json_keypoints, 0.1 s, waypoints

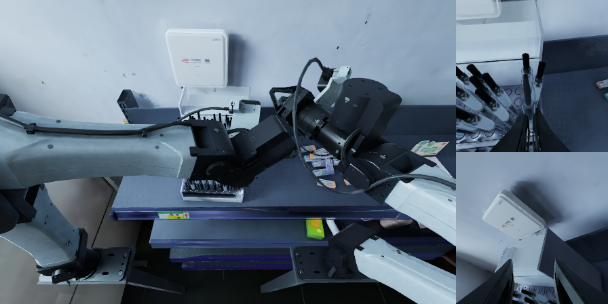R 297 -160 299, 88 45 -12, 23 -65 -73, 40. L 253 -75 211, 86 -10 -50, -12 -99 -1, 8. Camera -78 -39 576, 61 0 -79, -1 -100 0
{"right": {"points": [190.5, -214.1, 313.3, 289.8, -140.6, 320.6, 303.6, -179.7, 276.6]}, "left": {"points": [149.5, -63.2, 271.0, 251.2, -89.0, 211.1, 254.5, -61.7, 211.3]}}

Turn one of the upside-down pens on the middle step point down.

{"right": {"points": [189.8, -213.1, 313.7, 289.3, -140.0, 321.3, 303.0, -178.8, 277.4]}, "left": {"points": [150.3, -62.0, 276.4, 251.7, -86.7, 216.1, 254.5, -63.7, 215.8]}}
